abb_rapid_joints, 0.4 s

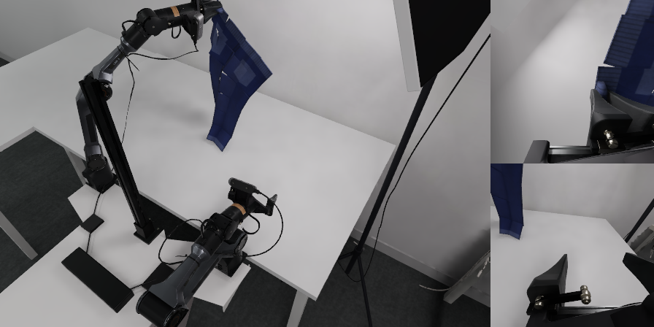R joints 0 1 1 2 20 -6, 179 -289 144, 94 2 -33, 5 -99 11, 100. L joints -32 100 -133 7 35 105, 441 52 561, 89 -46 1, 17 32 -93, 12. Camera -423 -622 1002, 58 37 -73, 55 -83 1
T_ROB_R: MoveAbsJ [0.3,0.8,0.7,2.3,20.4,-6.1], vmax, fine, tool0;
T_ROB_R: g_MoveTo 99.8;
T_ROB_L: MoveAbsJ [-32.5,100.4,-132.6,7.4,35.4,105.1], vmax, fine, tool0;
T_ROB_L: g_MoveTo 11.7;

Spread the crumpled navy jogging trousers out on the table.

T_ROB_L: MoveAbsJ [-32.5,100.4,-133.9,6.6,36.2,105.4], vmax, fine, tool0;
T_ROB_L: g_MoveTo 0.0;
